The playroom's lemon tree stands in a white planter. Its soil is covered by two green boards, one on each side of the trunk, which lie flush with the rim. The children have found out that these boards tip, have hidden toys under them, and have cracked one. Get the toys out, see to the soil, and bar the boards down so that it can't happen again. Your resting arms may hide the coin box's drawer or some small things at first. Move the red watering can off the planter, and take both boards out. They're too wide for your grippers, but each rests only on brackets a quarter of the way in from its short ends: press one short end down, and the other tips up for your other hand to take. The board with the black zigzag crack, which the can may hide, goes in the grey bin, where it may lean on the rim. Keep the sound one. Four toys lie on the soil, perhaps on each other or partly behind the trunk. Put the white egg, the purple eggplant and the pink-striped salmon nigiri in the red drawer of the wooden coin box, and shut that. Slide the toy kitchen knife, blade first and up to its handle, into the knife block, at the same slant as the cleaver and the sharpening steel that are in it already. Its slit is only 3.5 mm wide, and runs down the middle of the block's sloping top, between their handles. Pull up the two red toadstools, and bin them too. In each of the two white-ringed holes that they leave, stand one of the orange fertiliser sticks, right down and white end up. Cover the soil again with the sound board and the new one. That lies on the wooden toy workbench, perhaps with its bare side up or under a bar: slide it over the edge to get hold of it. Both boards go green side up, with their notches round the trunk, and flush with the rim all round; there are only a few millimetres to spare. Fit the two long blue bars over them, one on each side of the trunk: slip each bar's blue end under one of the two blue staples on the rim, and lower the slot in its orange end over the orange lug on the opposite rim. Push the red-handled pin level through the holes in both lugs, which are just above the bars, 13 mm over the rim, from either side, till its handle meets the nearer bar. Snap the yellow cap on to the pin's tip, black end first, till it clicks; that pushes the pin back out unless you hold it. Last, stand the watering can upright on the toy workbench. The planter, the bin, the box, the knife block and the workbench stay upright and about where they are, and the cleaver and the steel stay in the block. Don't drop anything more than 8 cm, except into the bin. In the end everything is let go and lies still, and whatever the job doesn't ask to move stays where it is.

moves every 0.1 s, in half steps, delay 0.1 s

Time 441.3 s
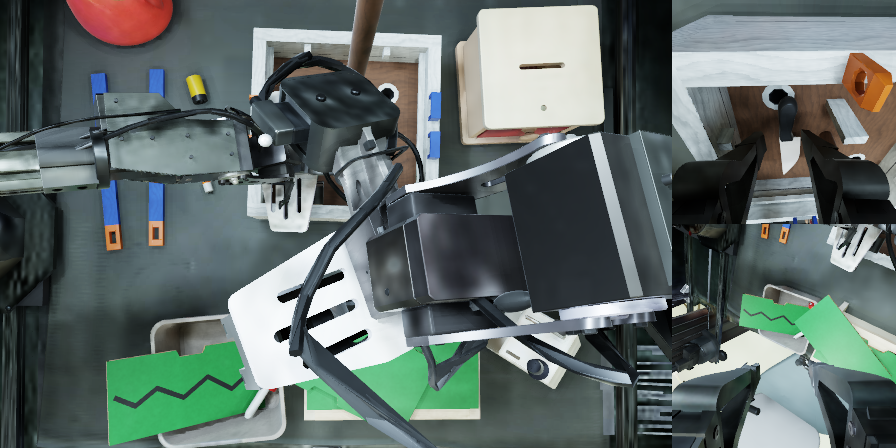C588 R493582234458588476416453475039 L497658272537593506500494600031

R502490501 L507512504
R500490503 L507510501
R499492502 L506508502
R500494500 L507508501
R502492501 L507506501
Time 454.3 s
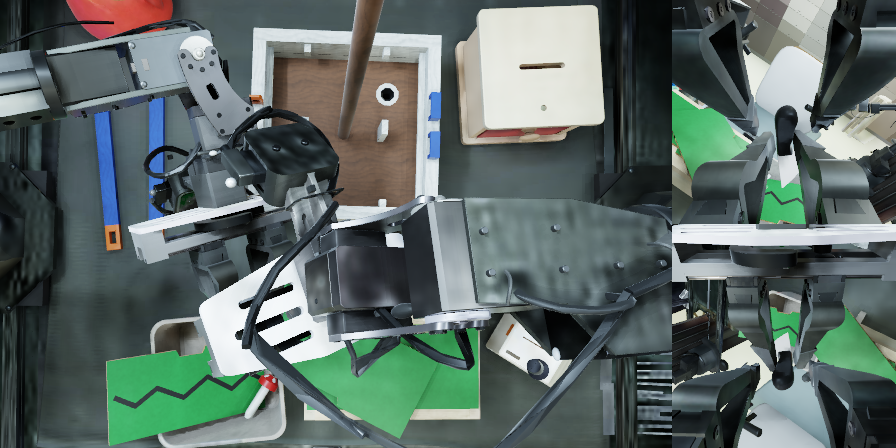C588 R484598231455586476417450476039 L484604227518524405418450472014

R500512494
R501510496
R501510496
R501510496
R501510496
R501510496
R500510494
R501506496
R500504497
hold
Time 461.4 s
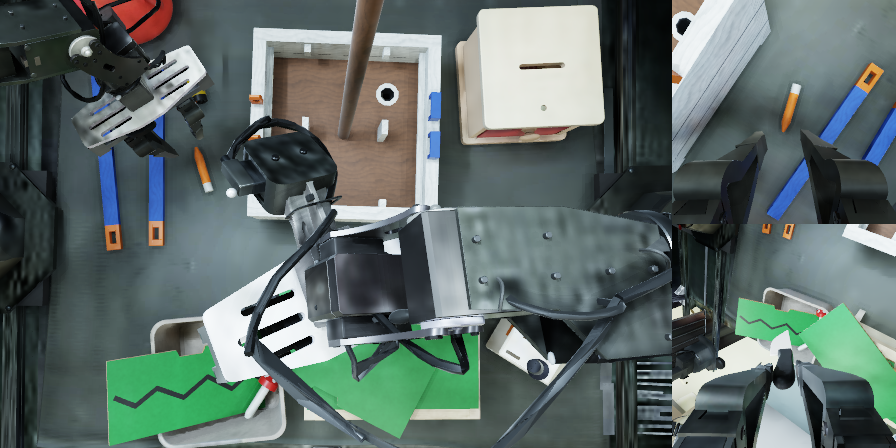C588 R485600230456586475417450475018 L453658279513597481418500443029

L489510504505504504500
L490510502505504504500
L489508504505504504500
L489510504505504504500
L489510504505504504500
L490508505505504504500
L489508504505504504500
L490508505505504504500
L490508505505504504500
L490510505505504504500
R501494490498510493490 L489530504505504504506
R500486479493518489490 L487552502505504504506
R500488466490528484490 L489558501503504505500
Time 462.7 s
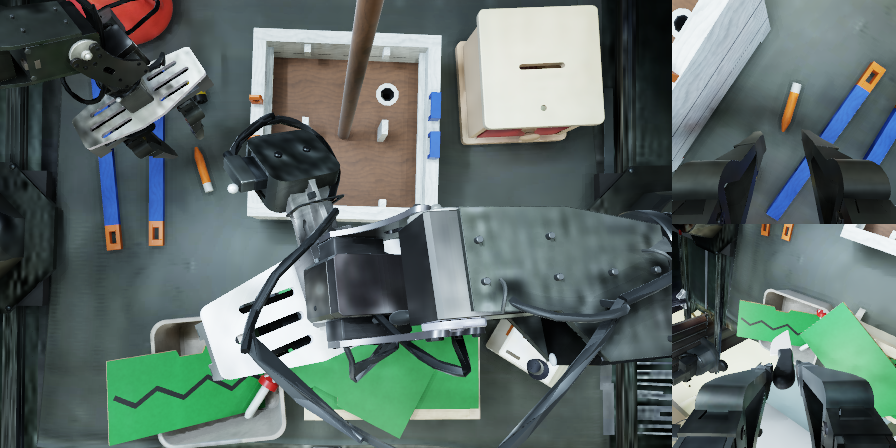C588 R485598230456587476414452482018 L452660279513598483418501443034

R502492454490530481490 L491554498503506505500
R502494452490532481490 L491546495503506505500
R502496452491534479490 L492540493503506505500
R503498453490534478490 L491536495503506505500
R505498454490534478490 L491532495502506504500
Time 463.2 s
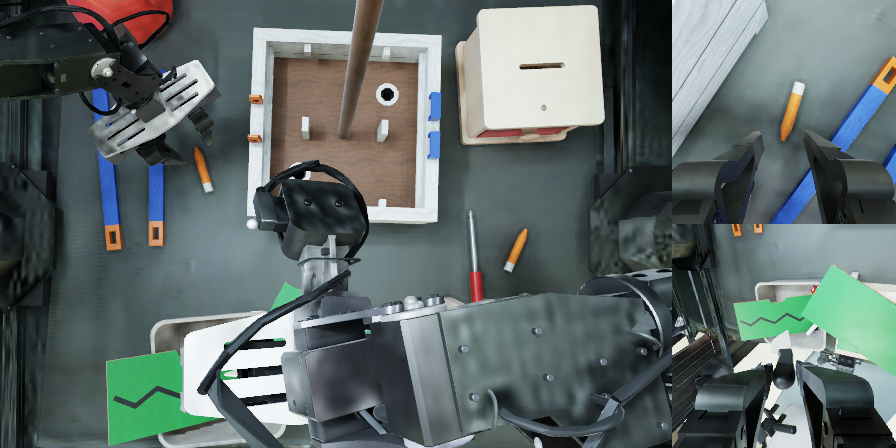C588 R484596222462590479407463508018 L453667278513598483418501442035

R504500456490532481490 L491528495502506504500
R503500463493528484490 L490524497503506505500
R502500467493522486490 L490522497503506505500
R502500473496518489490 L489520498503506505500
R504500477498516490490 L489520498503506505500
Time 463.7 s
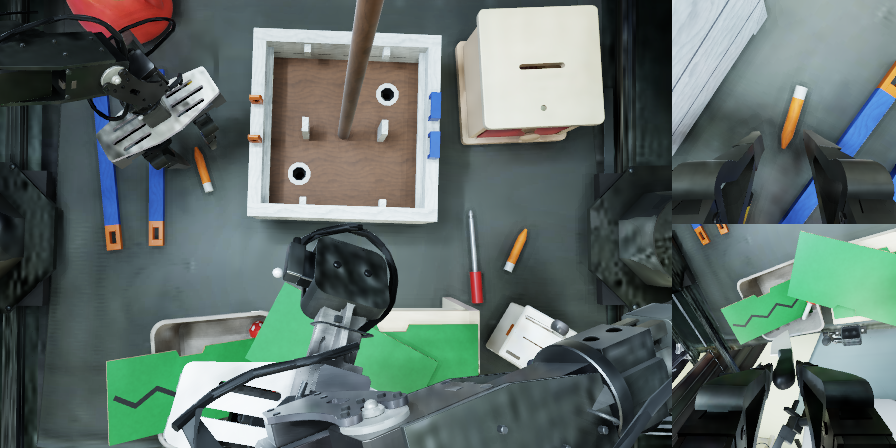C588 R484596215469593480408476532018 L454670277513598483418501443035

R504502480497512492490 L489518498503504505500
R504504480497510492490 L489518498502504504500
R505502488498506496490 L489520498502506504500
R503502490 L489522498503506505500
R504502493 L487522497503506505500
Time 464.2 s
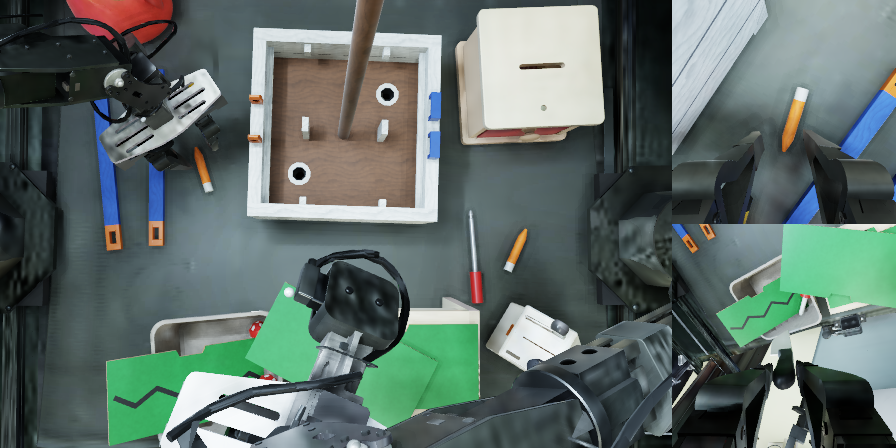C588 R484596212471594481411481541018 L454671277513598483418501442035

R505502494 L493520496503504505500
R504502495 L490518497503506505500
R505504494 L489516498503506505500
R504502495 L489514501502506504500
R504504495 L487514500502504504500
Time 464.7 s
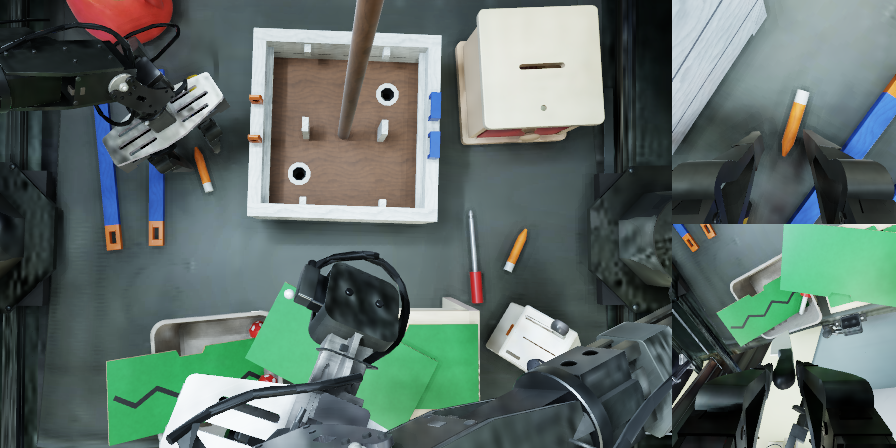C588 R484595212471594480411481541018 L454672277513598483418501443035

R505504494 L489512501503504505500
R505502494 L486512501503504505500
R504502495 L487512500503506505500
R505502494 L489512501503506505500
R504504495 L487512500503506505500
R505502494 L489512501502506504500
R505504494 L489512501503506505500
R505502494 L489512501503506505500
R504504495 L489512504503504505500
R504502495 L490512502502504504500
R525506516500502487490 L489512501505506504500
R548510539498504477490 L490510502505506504500
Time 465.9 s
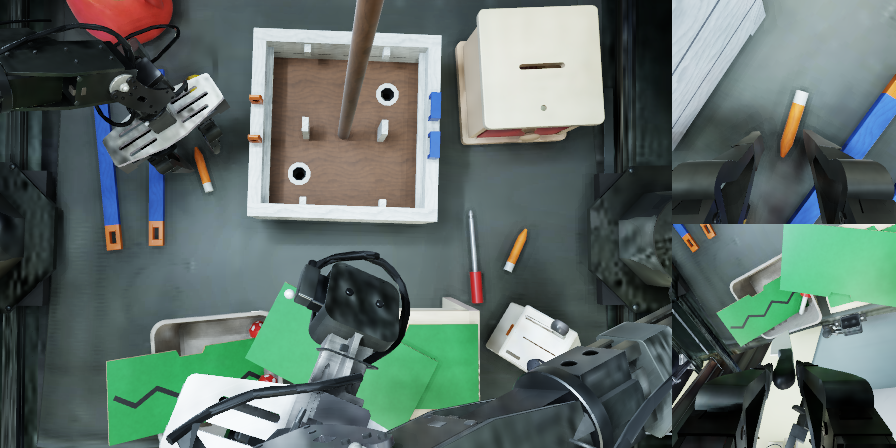C588 R485596212472594481411481541018 L454672276513598482418500443035

R561514555498506472490 L487510502503506505500
R566510567498510472490 L489510501502506504500
R568510569498510472490 L490510502503506503500
R550508543498506480490 L489510504505504504500
R553508540498504480490 L489510504505504504500
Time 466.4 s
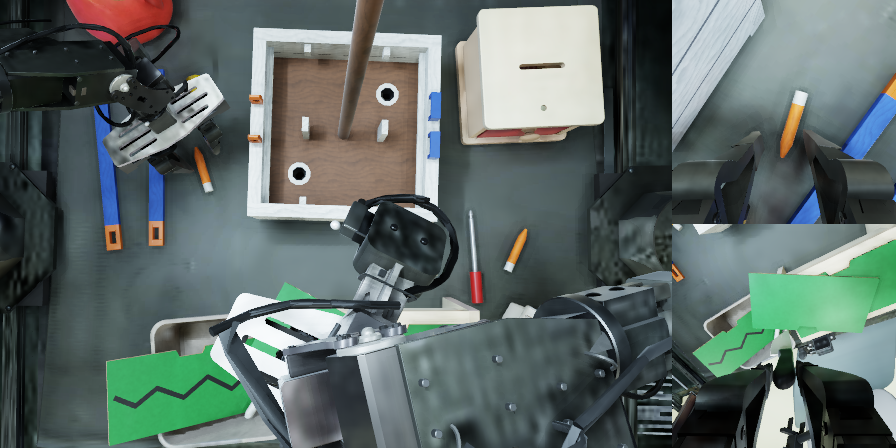C588 R495599223488597480411499546018 L454672276513598482418500443035

R564512542497504476490 L489510504505504504500
R576514549498506472490 L487510502505506504500
R553510540498506480490 L489510501503506505500
R559512529498504477490 L489510501503506505500
R574514521497504473490 L489510501503504503500
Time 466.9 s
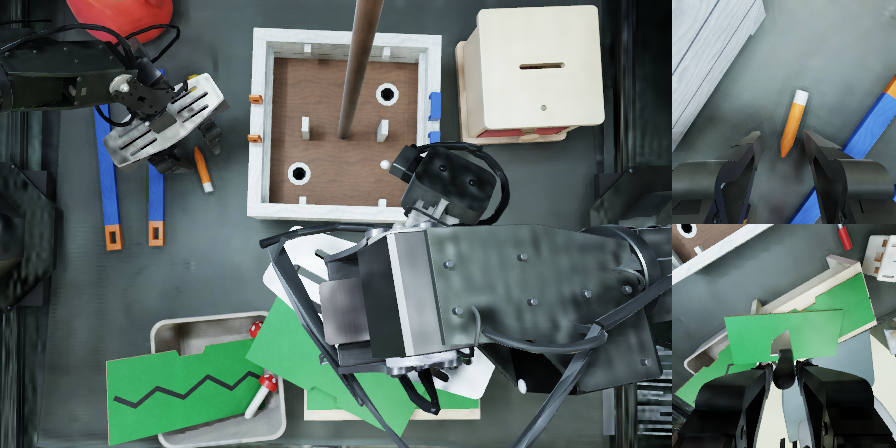C588 R506602231502598479414513549018 L454672276513598483418500443035

R585514520496506470490 L490510502503504503500
R589514516498508469490 L489510501503504505500
R591516507498508469490 L489510504505506504500
R588516499498508469490 L490510502503506503500
R587516493498508469490 L490510502503506503500
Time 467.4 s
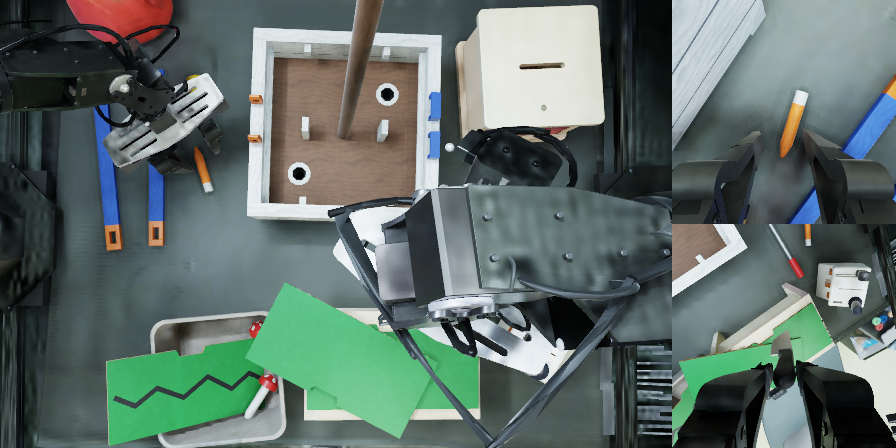C588 R522605234521595476420530552018 L454672276513598483418500442035

R590516487498508469490 L490510502505506504500
R566510491497506479490 L489510504505504504500
R559510490498504480490 L487510502503506505500
R563512491500506479490 L489510501503506505500
R563516488500504479490 L490510502503504503500
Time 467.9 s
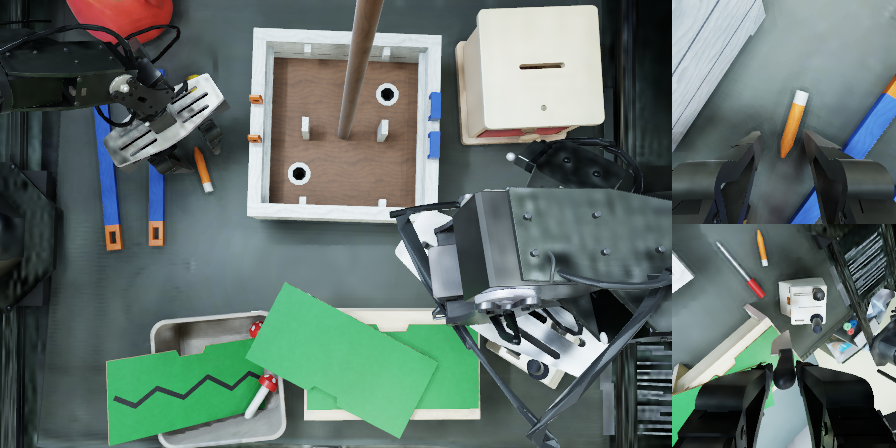C588 R536608232534590473428543555018 L454672276513598483418500443035

R559514487498504480490 L490510502503504503500
R549518486499502483490 L490510502505506504500
R541520485499500486490 L489510504505506504500
R533522489499500489490 L489510501503506505500
R529522488501500490490 L489508501502504504500
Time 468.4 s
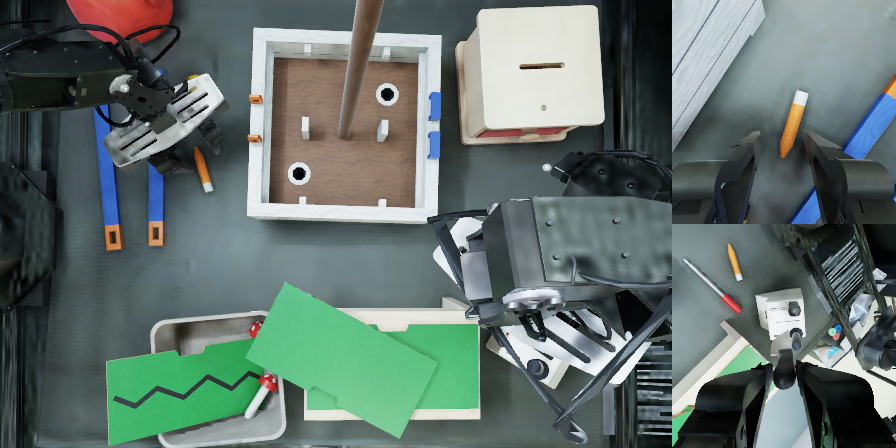C588 R545610231540587471434550556018 L454672276513598483418500443035

R525520490501500493490 L490510502503504503500
R522518490501500493490 L490510502505504504500
R519516493501500493490 L489510504505506504500
R518516494501500493490 L487510502503506505500
R516514493 L490510502505506504500
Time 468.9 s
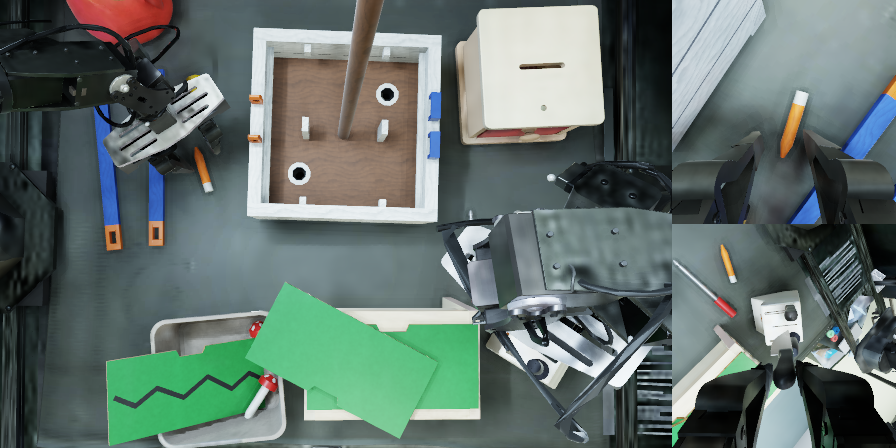C588 R547614229542586471434550556018 L454672276513598483418500442035

R518514492 L490510502503506503500
R516514493 L490508502503506503500
R518514494 L490510502505506504500
R517512496 L487510502503504505500
R514508496 L489508504503504503500
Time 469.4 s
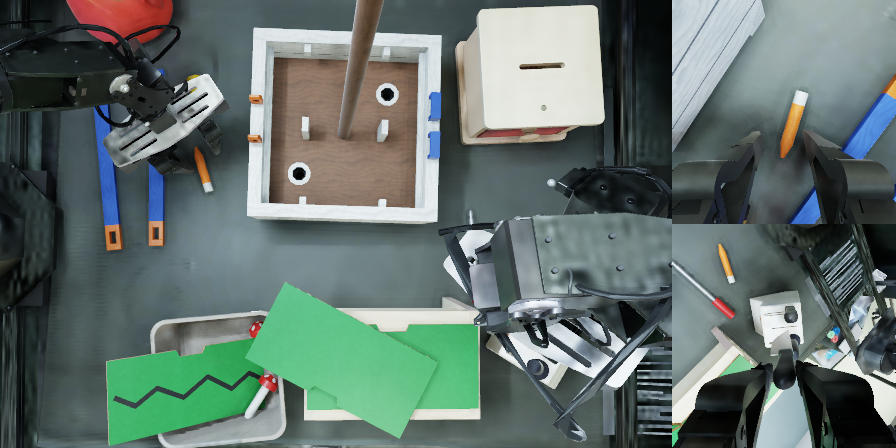C588 R548615229542586471434551556018 L454672276513598483418500443035

R514506496 L490510502503506503500
R514506496 L489510504505506504500
R514506496 L489510504505504504500
R513506498 L487510502503504505500
R514506496 L487510502503506505500
R513506498 L490510502505506504500
R513504498 L490510502503506503500
R513504498 L492508503503504503500
R513504498 L487510502505504504500
R513504498 L489510504505504504500
R513504498 L489510504505504504500
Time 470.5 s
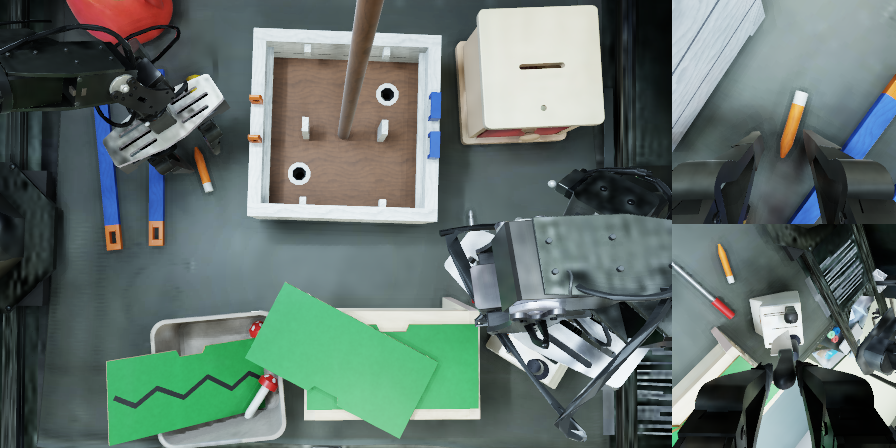C588 R548616228542586471435551556018 L454672276513598483418500443035

R510504498 L489510501503506505500
R505502497 L487510502502506504500
R504502498 L490508502503506503500
L490510502505504504500
L489510504505504504500
